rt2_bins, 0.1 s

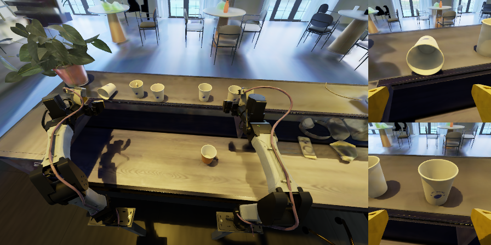R 447 -286 376, 96 5 -27, 6 -100 1, 94. L 449 443 354, 95 -22 -23, -22 -97 0, 94. Camera -125 -44 857, 66 2 -75, 4 -100 1

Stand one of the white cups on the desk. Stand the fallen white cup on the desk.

0 128 128 128 128 128 128 0 128 128 128 128 128 128 0
